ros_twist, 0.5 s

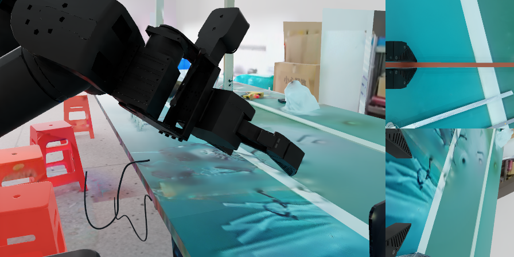R 366 -451 154, 74 30 -60, 37 -93 -1, 108. L 411 671 45, 15 -3 -99, -25 -97 -1, 10. Camera 85 -878 340, 34 91 -26, 94 -35 0

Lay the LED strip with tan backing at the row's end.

right_twist: {linear: {x: 0.000, y: 0.000, z: 0.000}, angular: {x: 0.00, y: 0.00, z: 0.00}}
right_gripper: {position: 0.108}
left_twist: {linear: {x: -0.007, y: 0.003, z: -0.005}, angular: {x: -0.02, y: 0.01, z: 0.02}}
left_gripper: {position: 0.000}
